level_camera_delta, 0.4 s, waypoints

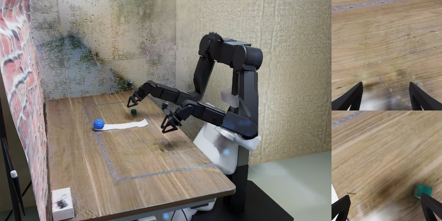R -216 695 2033, -66 73 18, 25 -1 97, 88. L -11 689 1615, -74 67 -8, -12 0 99, 59. Camera 791, 0 34 94, 100 0 0

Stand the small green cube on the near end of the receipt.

R541517557498532498501 L500500500500500500501
